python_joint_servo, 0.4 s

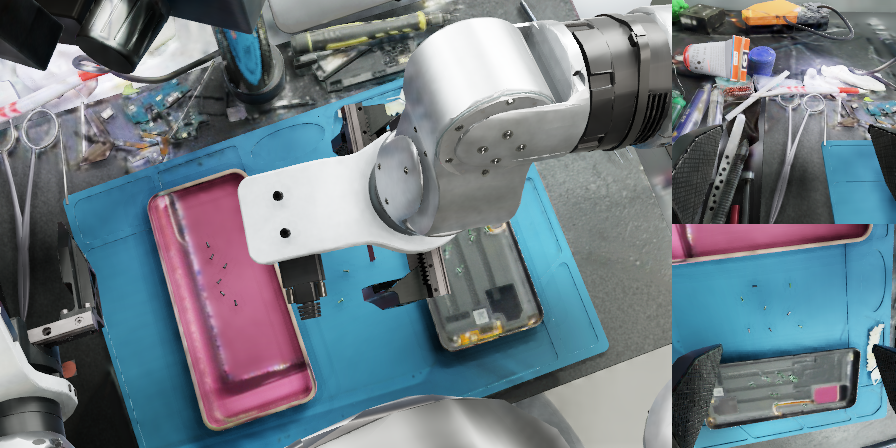R joints -64 -48 48 -28 97 92 -27, 205 -77 82, 15 19 -97, 96 -28 9, 82. L joints 8 7 0 -35 -5 38 -9, 292 134 84, 92 -17 -36, -17 -98 4, 82. Camera 97 -2 745, 17 -9 -98, -46 -89 0
right.servo_j([-1.110, -0.845, 0.831, -0.491, 1.691, 1.605, -0.478])
right.gripper.move(0.082)
left.servo_j([0.142, 0.130, 0.004, -0.618, -0.094, 0.662, -0.156])
left.gripper.move(0.082)

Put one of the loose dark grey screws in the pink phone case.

right.servo_j([-1.355, -0.458, 1.203, -0.142, 1.529, 1.604, -0.293])
